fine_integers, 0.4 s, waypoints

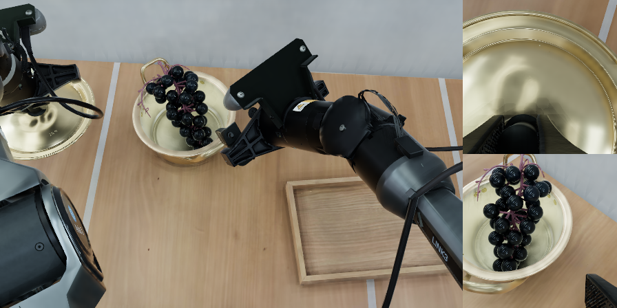R 342 51 160, 49 51 -71, 72 -70 -1, 84. L 351 360 148, 30 11 -95, 36 -93 1, 22. Camera -1 47 707, 46 4 -89, 8 -100 0
34180,5127,16048,-24413,-10219,-10043,8417,35127,36031,14828,-29956,-5587,-4991,2160

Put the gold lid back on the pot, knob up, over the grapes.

33014,2549,16507,-23840,-10162,-10806,8464,35192,35932,14729,-29917,-5626,-5023,1146
